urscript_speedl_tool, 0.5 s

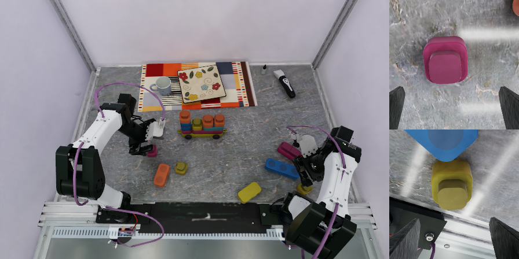R 389 858 272, -6 98 16, 92 -1 40, 57. L -216 868 420, 49 87 -2, -4 -1 -100, 76. Camera 951, -3 87 49, 100 3 0

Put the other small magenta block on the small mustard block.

speedl(in_tool([0.000, 0.000, 0.000, 0.00, 0.00, 0.00]), a=5) # right
rq_move(86) # right
speedl(in_tool([-0.028, 0.000, 0.057, 0.02, 0.01, -0.05]), a=5) # left
rq_move(31) # left
